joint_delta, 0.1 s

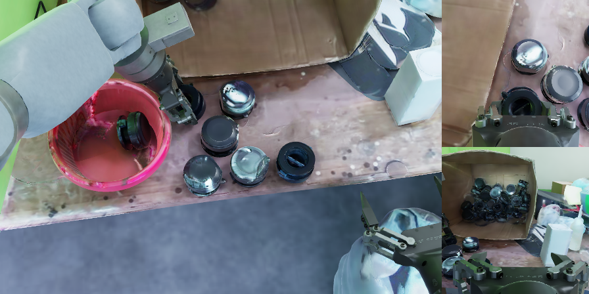R joints -98 81 34 127 9 -14 -5, 421 -219 151, 95 12 -28, 13 -99 0, 103. L joints -29 -79 106 -45 -74 18 44, 643 56 18, 8 -32 -94, -97 -23 0, 61. Camera 117 51 967, 42 -4 -90, -9 -100 0

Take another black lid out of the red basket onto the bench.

L500499499500500497499485
